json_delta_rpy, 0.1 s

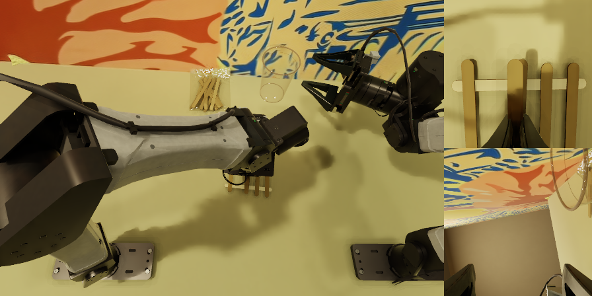R 353 -122 185, 46 89 -2, -18 7 -98, 64. L 212 6 35, 29 -9 -95, -10 -99 6, 8. Camera -13 70 587, 43 0 -90, 0 -100 1

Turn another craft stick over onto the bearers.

{"left": {"grip": 0.05}}
